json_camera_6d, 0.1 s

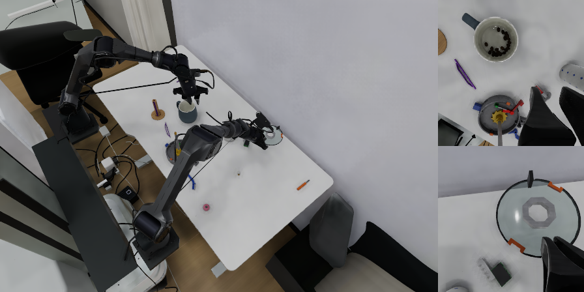R 194 -32 1215, 57 15 81, 51 71 -49, 5. L -106 -194 1202, 15 45 88, 98 2 -18, 26. Camera 1095, 0 -55 -84
{"right": {"position": [0.194, -0.032, 1.215], "rotation": [0.646, -0.690, -0.327, 0.511, 0.708, -0.488], "gripper": 0.005}, "left": {"position": [-0.106, -0.194, 1.202], "rotation": [0.099, -0.893, 0.440, 0.984, 0.022, -0.177], "gripper": 0.026}}

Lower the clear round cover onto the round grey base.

{"right": {"position": [0.158, -0.096, 1.200], "rotation": [0.467, -0.833, -0.296, 0.725, 0.553, -0.411], "gripper": 0.000}, "left": {"position": [-0.124, -0.254, 1.183], "rotation": [-0.200, -0.895, 0.398, 0.943, -0.286, -0.169], "gripper": 0.027}}
